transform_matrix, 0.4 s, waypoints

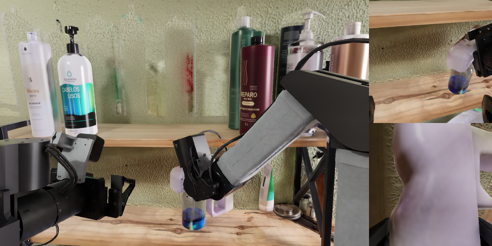R 392 -59 175, 95 -17 -27, -30 -23 -93, 73. L 207 150 240, 92 -36 -15, -36 -93 1, 98. Camera -229 9 438, 98 -3 -19, -3 -100 -2
right matrix: -0.095 -0.299 0.950 0.392 -0.960 -0.225 -0.167 -0.059 0.264 -0.927 -0.265 0.175; gripper: 0.073
left matrix: 0.145 -0.361 0.921 0.207 -0.048 -0.933 -0.358 0.150 0.988 0.008 -0.153 0.240; gripper: 0.098

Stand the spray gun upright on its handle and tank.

right matrix: -0.069 -0.334 0.940 0.383 -0.949 -0.267 -0.165 -0.064 0.306 -0.904 -0.299 0.150; gripper: 0.033
left matrix: 0.145 -0.362 0.921 0.207 -0.048 -0.932 -0.358 0.150 0.988 0.008 -0.152 0.240
